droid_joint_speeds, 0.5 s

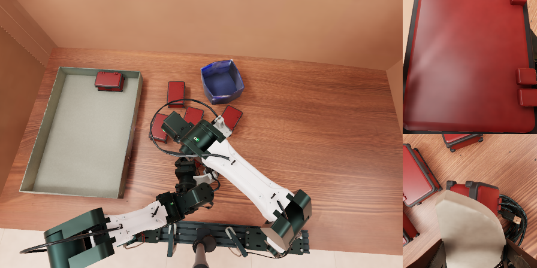R joints 52 109 105 -80 18 96, 278 14 189, 29 -12 -95, -69 -71 -12, 45. L joints -63 80 23 14 -55 39, 254 63 107, 92 1 -39, -37 -24 -90, 72. Camera 74 20 893, 33 1 -94, 7 -100 1

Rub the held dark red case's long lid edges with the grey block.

[-0.33, -0.01, -0.02, 0.02, -0.01, -0.01, 1.00, 0.00, 0.00, 0.01, 0.05, -0.02, -0.18, 0.66]
